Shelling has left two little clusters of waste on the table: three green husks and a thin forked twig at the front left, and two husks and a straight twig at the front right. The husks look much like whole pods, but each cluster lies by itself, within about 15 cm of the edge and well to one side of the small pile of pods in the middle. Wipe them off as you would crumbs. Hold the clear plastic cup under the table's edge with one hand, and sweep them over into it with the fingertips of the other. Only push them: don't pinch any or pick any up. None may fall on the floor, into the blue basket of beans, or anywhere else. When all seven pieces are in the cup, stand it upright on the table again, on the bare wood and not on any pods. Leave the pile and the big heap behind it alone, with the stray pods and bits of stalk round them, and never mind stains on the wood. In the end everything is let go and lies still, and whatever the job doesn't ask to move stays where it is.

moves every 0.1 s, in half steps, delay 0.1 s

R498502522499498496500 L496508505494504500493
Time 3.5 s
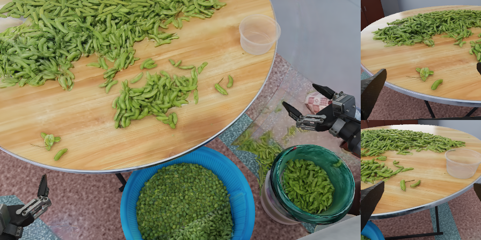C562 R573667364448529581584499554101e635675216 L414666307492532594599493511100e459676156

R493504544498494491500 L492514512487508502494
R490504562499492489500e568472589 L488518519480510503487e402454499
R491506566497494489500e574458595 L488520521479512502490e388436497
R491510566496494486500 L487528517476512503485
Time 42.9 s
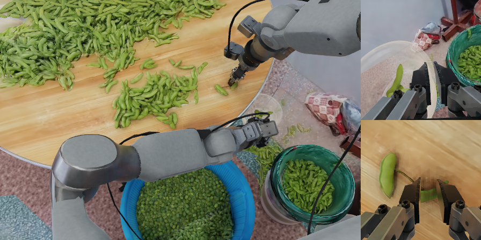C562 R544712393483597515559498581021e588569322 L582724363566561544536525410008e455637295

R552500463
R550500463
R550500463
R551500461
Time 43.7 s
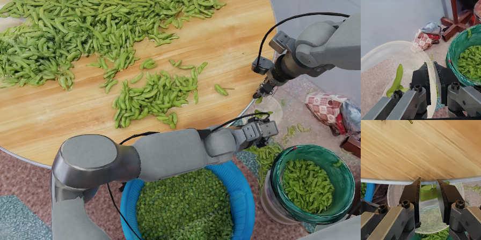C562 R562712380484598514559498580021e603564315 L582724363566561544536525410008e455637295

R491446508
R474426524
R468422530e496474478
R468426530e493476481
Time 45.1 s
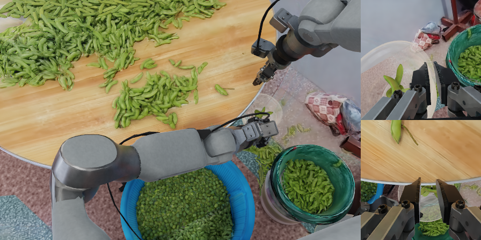C562 R557696384484598514559498581021e603558310 L582724363566561544536525410008e455637295

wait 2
R487506500500486500500 L501500502
R473510500501472498500 L503500505
R463514504501464498500 L502500507500502500493
R460516503501460498500 L504500507
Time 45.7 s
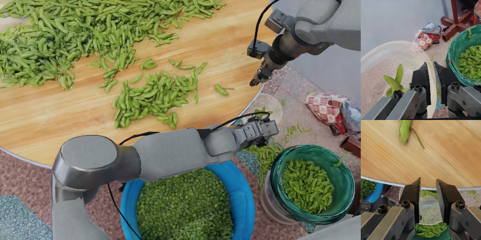C562 R551697384482598511541498591021e599559313 L582724364566561543536525410008e456638294

R462518503501460498500 L504500509500502500493
R460518503501460498500 L504500507
R461516505501460498500 L504500509500502500493
R460516503501460498500 L504500509
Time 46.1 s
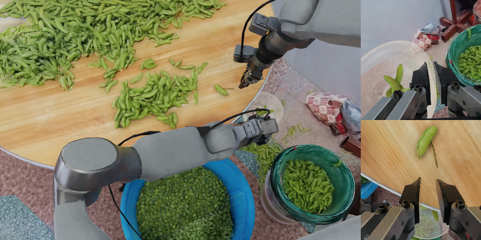C562 R544700383480598506517497599021e593563317 L583724365567561542534526409008e456641294

R460518503501462498500 L504500509500502500493
R460518503500460500500e476534526 L504500509500504500493
R460518503500460500500e478536527 L504498509
R457518504500462500500 L504498509
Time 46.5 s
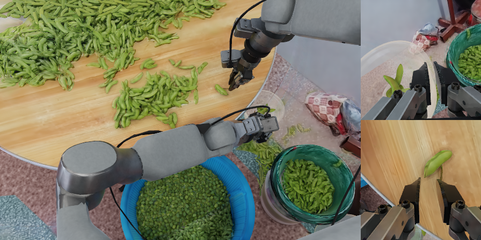C562 R536703383480598500488497599021e586568321 L583724367567561541532526409008e456643293

R458518502501460498500 L503500503
R460518503501460498500 L502500501
R462516501501462498500e477538520
R465516500501462498500e484540520
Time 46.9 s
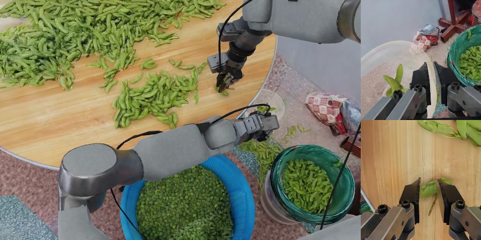C562 R528706383483598495460498592021e581574325 L584724367568561541532526409008e456645292

R475520501499478502500
R491526504
R503526503
R508524502
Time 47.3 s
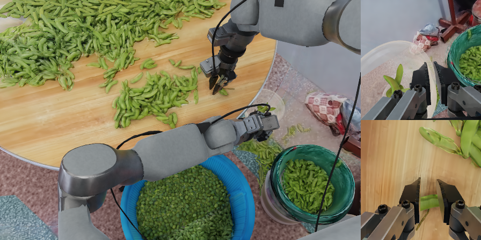C562 R525710382482598493452498588021e580579328 L584724367568561541532526409008e456645292

R519514512e521520508
R534508520e529520508
R536502525500516500500
R535502523500526500500
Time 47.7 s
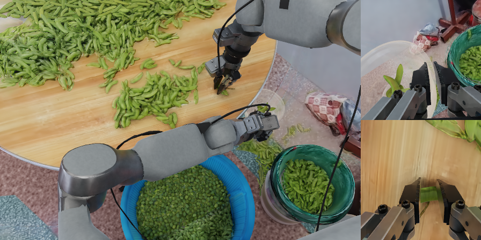C562 R530711386482598494455498590021e584582329 L584724367568561541532526409008e456645292

R539502518500534500500
R542502514501538498500
R542502506499538498500
R541504502498536499500e553496490
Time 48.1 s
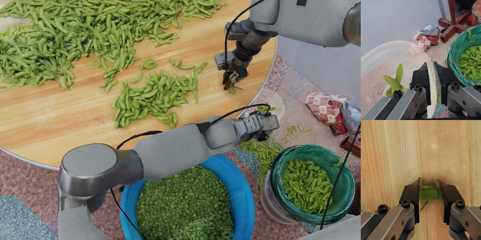C562 R537711390481598499481498598021e591581328 L584724367568561541532526409008e456645292

R542504500500536500500e560496488
R537502494500538500500
R535502487498538499500
R537502486498536499500
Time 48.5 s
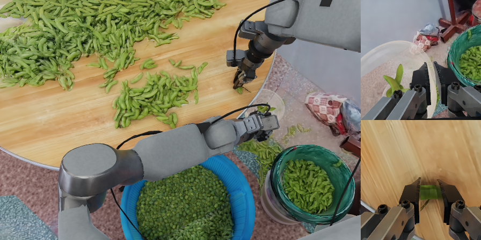C562 R545711390482598504509498600021e601579325 L584724367568561541532526409008e456645292

R543504481500526500500
R548504477501518498500
R552504471499508498500
R554504472
